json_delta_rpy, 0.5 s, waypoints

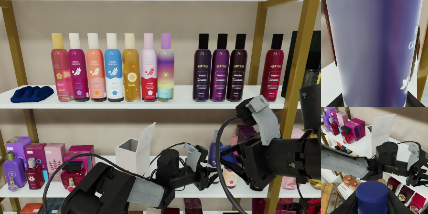R 239 -139 279, 71 59 -38, 64 -77 -1, 25. L 503 -200 71, 37 -93 3, -93 -37 2, 45. Camera -124 -7 498, 95 -1 -32, -1 -100 0

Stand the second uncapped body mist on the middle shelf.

{"right": {"position": {"x": 0.1, "y": -0.3, "z": 0.1}, "grip": 0.00}, "left": {"position": {"x": -0.7, "y": -0.2, "z": -18.0}, "rotation": {"roll": -0.2, "pitch": -0.3, "yaw": 0.0}, "grip": 0.00}}
